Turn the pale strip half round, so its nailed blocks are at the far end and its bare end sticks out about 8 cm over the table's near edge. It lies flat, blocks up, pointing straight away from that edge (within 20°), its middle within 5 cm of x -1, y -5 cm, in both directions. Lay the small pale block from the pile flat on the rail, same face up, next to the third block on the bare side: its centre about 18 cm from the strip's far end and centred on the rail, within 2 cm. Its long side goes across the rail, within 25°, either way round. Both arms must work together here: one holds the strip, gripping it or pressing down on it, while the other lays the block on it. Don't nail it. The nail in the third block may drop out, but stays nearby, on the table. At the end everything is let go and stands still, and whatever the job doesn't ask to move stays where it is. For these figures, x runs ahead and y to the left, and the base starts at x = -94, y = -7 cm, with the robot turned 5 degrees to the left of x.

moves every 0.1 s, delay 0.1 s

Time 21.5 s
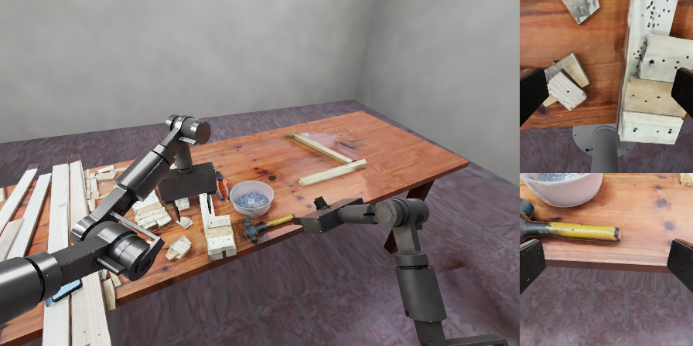C536 R539651397463567565587501549094e591646289 L446651398500600500594500534094e424595328 E500536

B517507484
B518506485
B518506485
B518506485
B518506484
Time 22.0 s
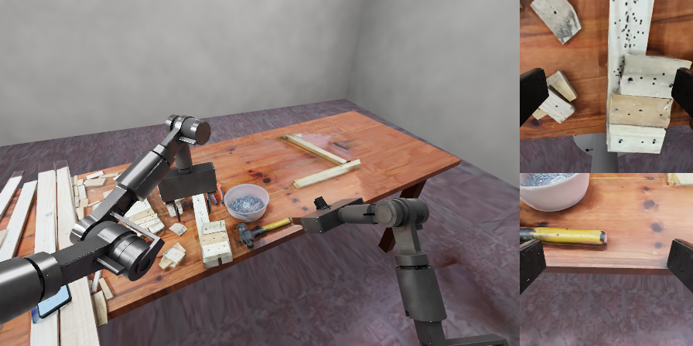C536 R539651393463567565588501548094e590647284 L446652394500600500594500534094e423595325 E500536

B518506484
B513504488
B508502493
hold
hold
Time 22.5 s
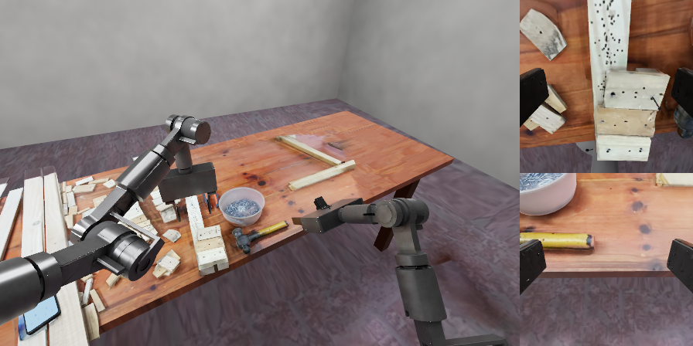C536 R543654400464567565588501548094e594650291 L450655401500600500594500534094e427598331 E500536

hold
hold
L498506504500499500484
L497511507499499500484
L496521510499500500494
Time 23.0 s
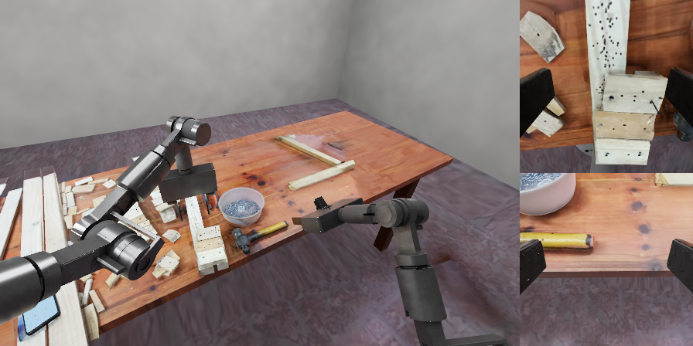C536 R543654400463567565588501548094e594650291 L449658402499600499594501535080e426597332 E500536

L495528513
L496531508e492497503
L498532504e492502502
L498528501
L500521500
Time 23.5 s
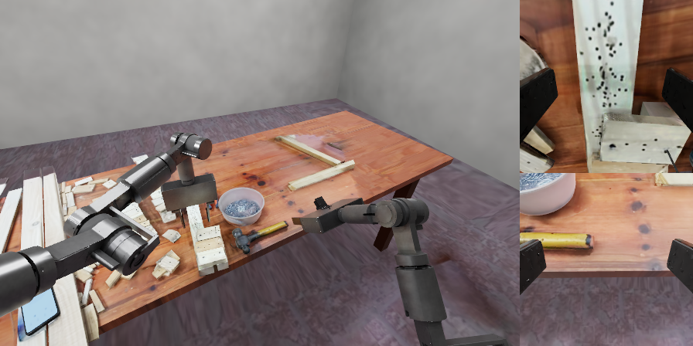C536 R543654400463567565588501548094e594650291 L448672406500600499594500535079e425595333 E500536

L500513500
L500506500
L500502500
hold
hold
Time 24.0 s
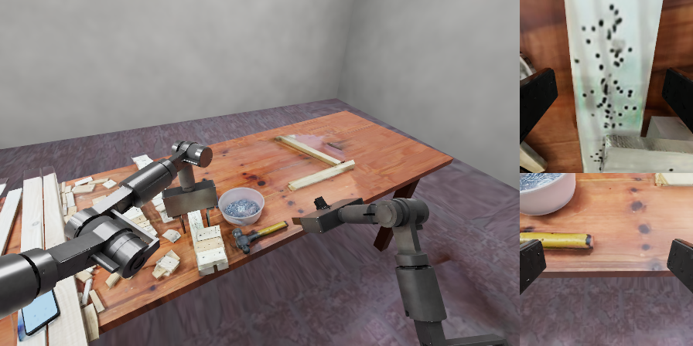C536 R543654400463567565588501548094e594650291 L448676406500600499594500535079e425596333 E500536

hold
L500502500500499500478
L501503500500499500478
L501503500500500500481
L501503500500500500486
L500502500500500500460
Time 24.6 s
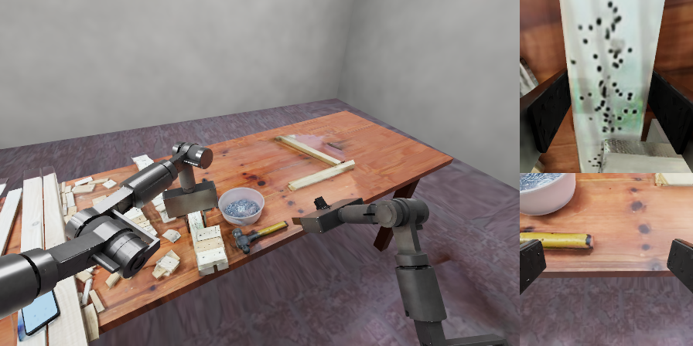C536 R543654400463567565588501548094e594650291 L448678406500600499593500536048e425596333 E500536

L500500500500500500460
L500500500500500500460
L500500500500500500460
L500500500500500500460
L500494500
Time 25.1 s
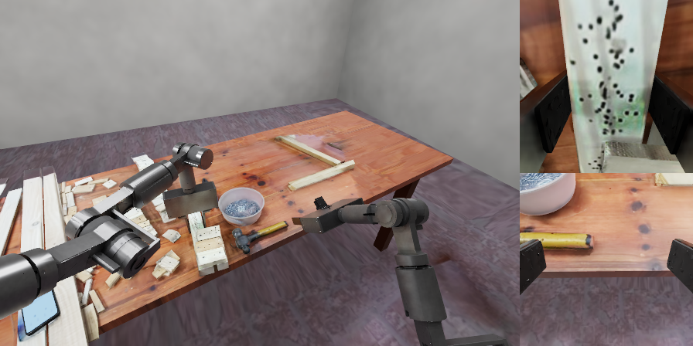C536 R543654400463567565588501548094e594650291 L448678406500600499593501536047e425595333 E500536

L500488500
L500475500e490495504
L500465501e488490506
L499461501500500499490
L500461500
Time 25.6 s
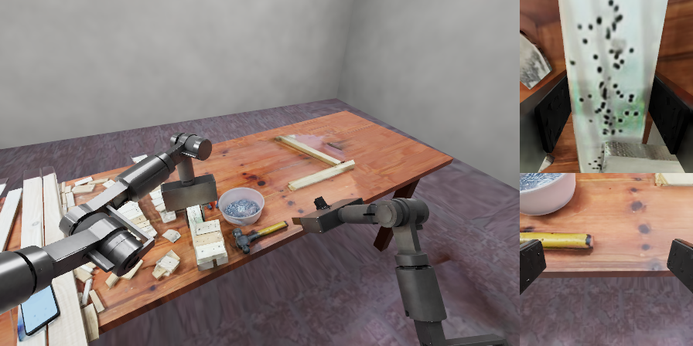C536 R543654400463567565588501548094e594650291 L448666406500600498594500535047e422593334 E500536

L501471500500503498490
L501482500500505498490
L501492498499510499490
L503497497499515499490
L504499496500521499490e493499502
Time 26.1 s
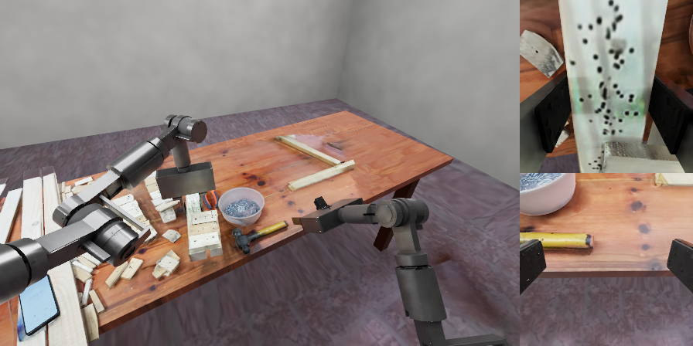C536 R543654400463567565588501548094e594650291 L449657405503600497598498521047e420590335 E500536

L505499495500526500490e493500501
L505500494500532500490
L507500493500537500490
L509500491500540500490
L509500491500542500490
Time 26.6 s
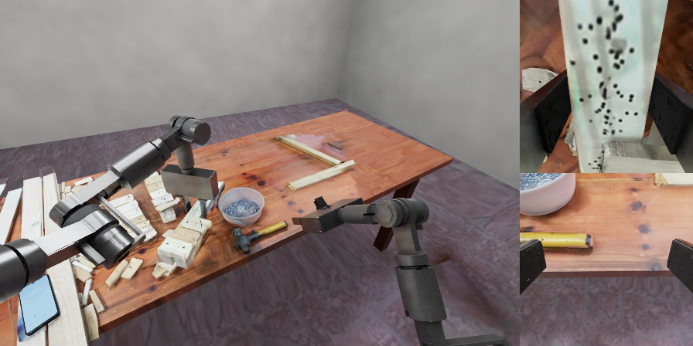C536 R543654400463567565588501548094e594650291 L453657401501600496591497458047e419590336 E500536

L508500491500543500490
L508500492500543500490
L508500492500542500490
L508500491500542500490
L508500491500543501490
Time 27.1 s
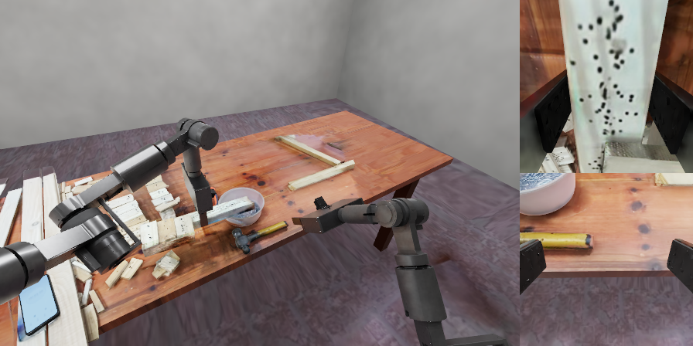C536 R543654400463567565588501548094e594650291 L457657397499600496530497405047e418591336 E500536

L508500492500543501490
L508499492500542500490
L508500491500542500490
L507500492500540500490
L507500492500539499490
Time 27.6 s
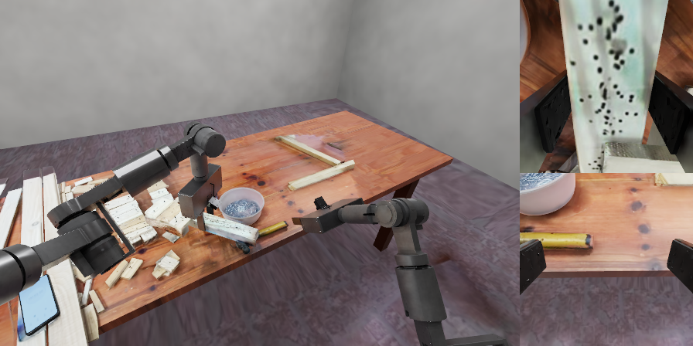C536 R543654400463567565588501548094e594650291 L462657392497600498451497413047e416592336 E500536

L506500494500534499490
L505500495500528499490
L504499496500522499490e499510497
L503500496500517498490e501511496
L503500497500511498490
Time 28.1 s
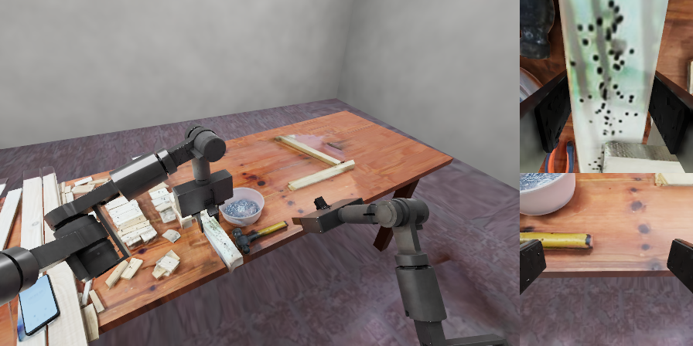C536 R543654400463567565588501548094e594650291 L465657389499600499415499448047e414594336 E500536

L502500499500507499490
L500500500500503500490
hold
hold
hold
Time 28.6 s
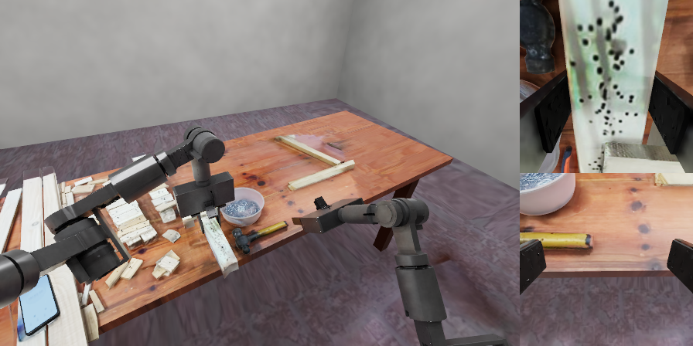C536 R543654400463567565588501548094e594650291 L465657389500600499412500453047e414596335 E500536

L500506500
L500512500
L500523500
L499531500
L499533500
L500533500e504520492
